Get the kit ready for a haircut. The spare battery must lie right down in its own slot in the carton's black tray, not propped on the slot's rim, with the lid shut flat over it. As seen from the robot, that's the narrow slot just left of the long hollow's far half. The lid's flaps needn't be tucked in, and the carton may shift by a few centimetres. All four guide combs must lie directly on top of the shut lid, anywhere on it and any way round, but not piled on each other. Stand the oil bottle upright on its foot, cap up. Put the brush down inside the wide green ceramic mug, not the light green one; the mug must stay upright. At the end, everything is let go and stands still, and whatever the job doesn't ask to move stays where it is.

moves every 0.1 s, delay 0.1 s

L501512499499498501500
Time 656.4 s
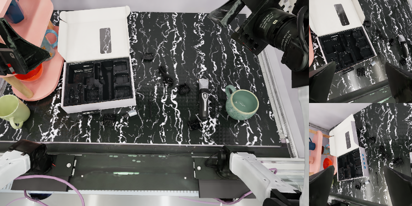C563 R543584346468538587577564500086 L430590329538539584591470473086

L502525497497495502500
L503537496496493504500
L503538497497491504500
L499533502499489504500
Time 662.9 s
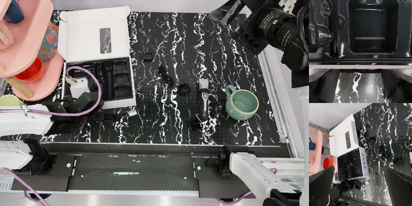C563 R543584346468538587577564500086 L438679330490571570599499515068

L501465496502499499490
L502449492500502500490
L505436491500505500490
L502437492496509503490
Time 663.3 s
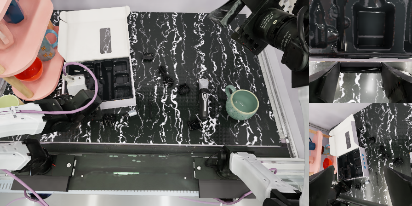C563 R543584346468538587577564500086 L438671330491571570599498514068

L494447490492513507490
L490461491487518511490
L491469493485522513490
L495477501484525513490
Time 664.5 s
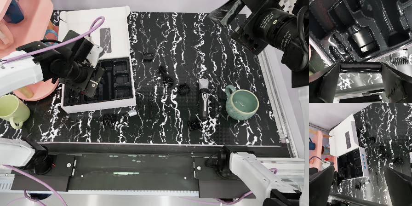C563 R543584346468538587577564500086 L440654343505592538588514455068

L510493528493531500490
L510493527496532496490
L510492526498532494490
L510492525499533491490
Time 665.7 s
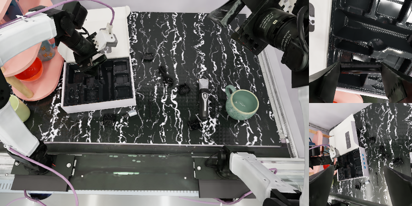C563 R543584346468538587577564500086 L443657366535593514537501407068

L510496506500518491490
L509495506500514492490
L508495504500511493490
L509495502500509494490
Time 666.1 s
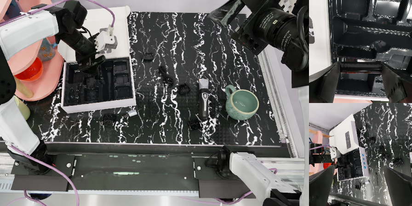C563 R543584346468538587577564500086 L443659368539592508524498403068

L509496501500508494490
L508497502500507494490
L507497502500506494490
L507494502501505494490
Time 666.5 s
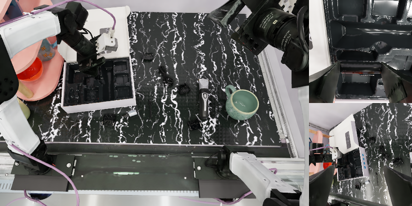C563 R543584346468538587577564500086 L444661368541591505518497402068

L507492502501504494490
L508491502501503494490
L507491502501502494490
L507491502501502495490
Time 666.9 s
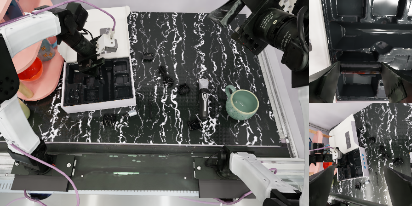C563 R543584346468538587577564500086 L444662369541591504516497401068

L507491502501502495490
L507491502501502495490
L507491502501502495490
L507491502501502495490
L507491502501502495490
L506491502501502495490
L505492502501501496490
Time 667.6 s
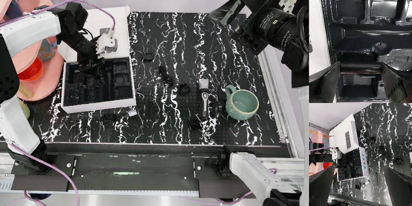C563 R543584346468538587577564500086 L445661369543590504515497401068

L503494500
L501496499
L501496499
L501496499
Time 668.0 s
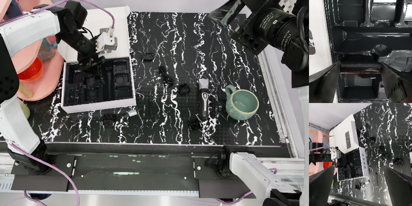C563 R543584346468538587577564500086 L445660369545589504515497401068

L501496499
L500496499
L500496499
L500496499
L500497499
L500497500
L500497500
L500497500
L499502499499500500490
L498507498
L498507498
L497511499
L498514499
L498515499
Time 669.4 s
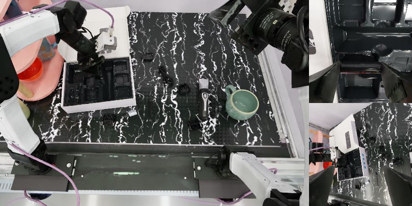C563 R543584346468538587577564500086 L445660370546589505515498401068

L498518498
L497520498
L497520497
L497519497
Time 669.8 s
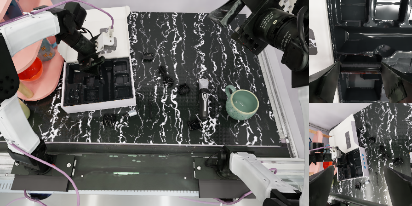C563 R543584346468538587577564500086 L445662371546589505515498401068

L498517497
L499514496498500501514
L499513496497500501512
L499513495497500501511
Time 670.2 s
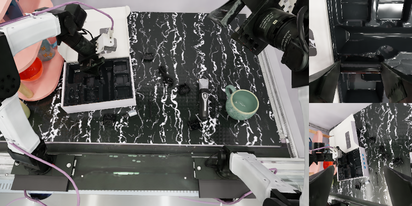C563 R543584346468538587577564500086 L445663371546589506515499401073

L499513495497500501500
L499512495
L499511495
L499511495
L499511495
L499511495
L499511495
L499511495
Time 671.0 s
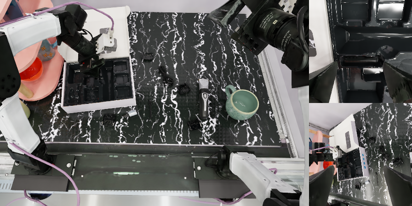C563 R543584346468538587577564500086 L445664371546589505515498401079

L499509495
L499505497
hold
hold
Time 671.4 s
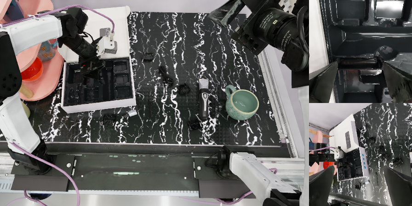C563 R543584346468538587577564500086 L444666370545589503515496401079

hold
L500478501502500499500
L501454503504500499500
L500436501504497501500
L500421501505495502500
L500432489503489504500
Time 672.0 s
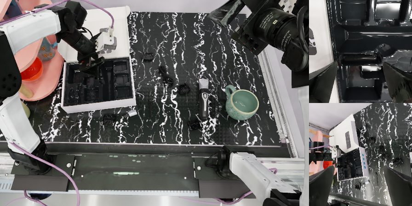C563 R543584346468538587577564500086 L445659371546589504515497401079

L499450476500484507500
L501473466499477509500
L505487464500474510500
L506497463501470511500
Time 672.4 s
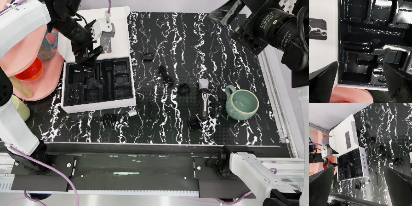C563 R543584346468538587577564500086 L445647366541590511527499404079

L506498470505468510500
L506497474507466510500
L506497476508465510500
L506496476509465507500
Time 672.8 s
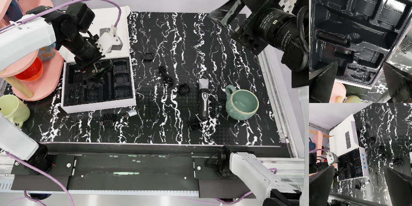C563 R543584346468538587577564500086 L448649353527595517549501413079

L506498475510465505500
L506499473512466500500
L508497473515466496500
L510496474517467492500
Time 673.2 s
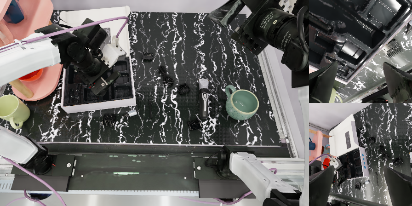C563 R543584346468538587577564500086 L451653341515596525569508428079

L512495475519467489500
L514496477520468487500
L514497477520467486500
L513502482520467486500
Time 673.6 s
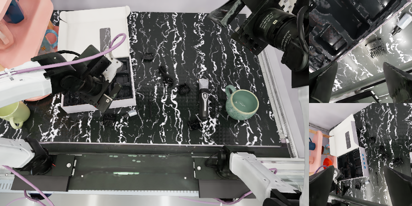C563 R543584346468538587577564500086 L454655328514591538584510447079

L511506487520466486500
L507511498519469487500
L504512506518472489500
L503509513517477489500
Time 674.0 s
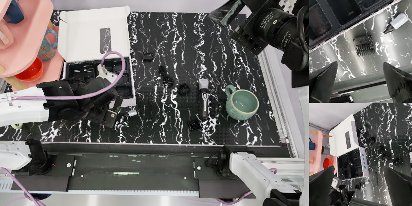C563 R543584346468538587577564500086 L456661319510586551594508468079

L505504515515481491500
L505502514513486492500
L505501513512489494500
L503502511510491496500
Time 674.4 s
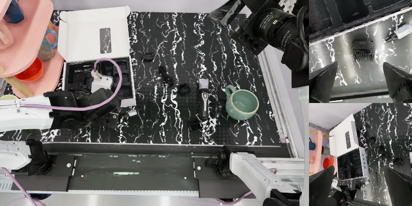C563 R543584346468538587577564500086 L456666320508581558598503482079

L503502510510492497500
L503502510509493497500
L502502509509494498500
L501500509509494498500
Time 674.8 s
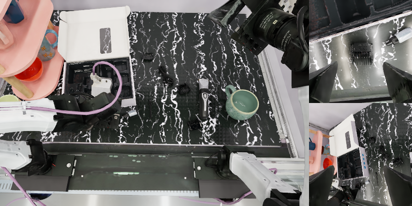C563 R543584346468538587577564500086 L456669320507580560599502486079

L501496509508495498500
L501494509508496499500
L501493509508496499500
L500493509508496499500
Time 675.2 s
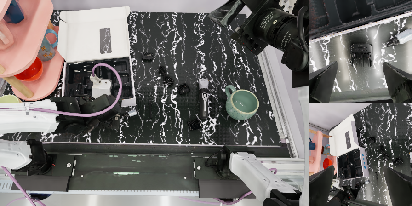C563 R543584346468538587577564500086 L457670320507579561599501488079

L500493509508496500500
L500493508507497500500
L499493508507497500500
L500493508507497500500
L499493508507497500500
L500493508507497500500
L499493508507497500500
L500493508507497500500
L500493508507497500500
L500493508507497500500
L500498511509497500500
L501503515511497501500
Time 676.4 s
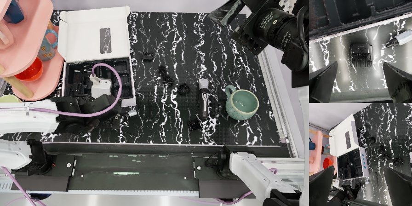C563 R543584346468538587577564500086 L457670321507579561599500489079

L501509515512496500500
L502511513512496500500
L503507511510496499500
L505503511509497498500
